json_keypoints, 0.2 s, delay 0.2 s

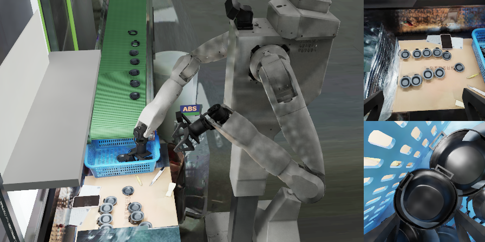R 562 -150 26, 7 13 -99, 66 -75 -5, 63. L 383 241 474, 79 1 -61, 1 -100 -1, 89. Base. Head -6 61. Camera 434 1464 1418, -5 -82 -56, -100 6 0
{"right": {"points": [553.0, -165.6, 144.2, 534.4, -118.7, 27.7, 589.1, -180.7, 23.5]}, "left": {"points": [288.2, 239.2, 547.6, 383.8, 186.4, 473.8, 382.4, 295.5, 474.6]}, "base": [0.0, 0.0, 0.000], "head": [-0.100, 1.057]}

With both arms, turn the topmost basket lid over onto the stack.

{"right": {"points": [559.2, -166.0, 147.1, 549.2, -126.6, 29.6, 592.2, -175.7, 27.6]}, "left": {"points": [288.2, 239.4, 547.7, 383.8, 186.5, 474.0, 382.5, 295.6, 474.7]}, "head": [-0.100, 1.058]}
